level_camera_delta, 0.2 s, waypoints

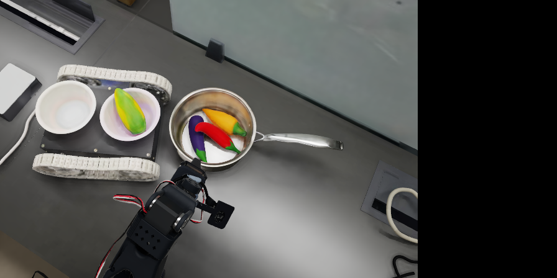R -19 549 140, 0 90 43, 51 -37 78, 35. Camera 667, 3 93 35, 100 -3 0

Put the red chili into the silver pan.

done
